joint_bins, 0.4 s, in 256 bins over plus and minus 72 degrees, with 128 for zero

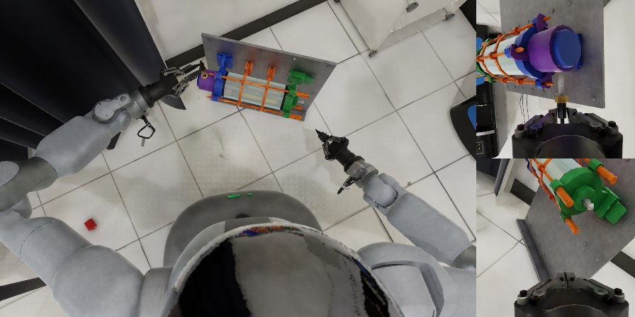R joints -86 27 7 103 11 8 5, 397 -269 238, 77 43 -48, 64 -60 48, 0. L joints 3 -35 68 -75 103 39 -34, 564 107 414, 47 -88 0, 88 47 1, 15. Camera 123 19 1268, 18 -1 -98, -6 -100 0

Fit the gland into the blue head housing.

128 128 128 128 128 128 128 0 137 127 115 130 133 124 126 0
